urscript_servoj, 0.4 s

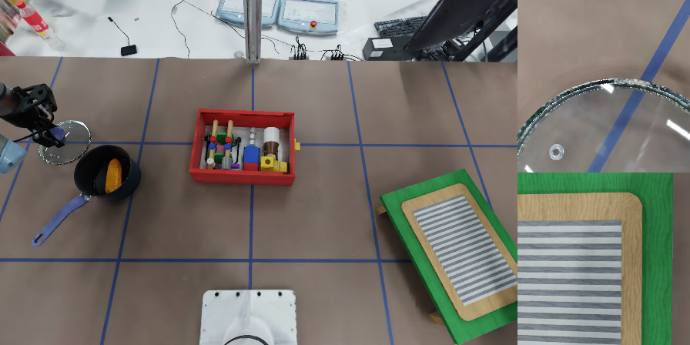R joints 77 -125 130 -82 138 1, 265 -674 252, -3 8 -100, 30 -95 -8, 43. L joints -67 -103 -77 -113 -132 28, 586 632 75, 0 0 -100, -87 -49 0, 63. Camera 188 -20 788, 36 -1 -93, 0 -100 1
servoj([1.3370, -2.1731, 2.2652, -1.4307, 2.4022, 0.0200]) # right
rq_move(129) # right
servoj([-1.1690, -1.8001, -1.3365, -1.9776, -2.2977, 0.4952]) # left
rq_move(71) # left

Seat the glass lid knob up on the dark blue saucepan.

rq_move(128) # right
servoj([-1.1925, -1.7783, -1.4582, -1.8592, -2.3063, 0.5732]) # left
rq_move(187) # left
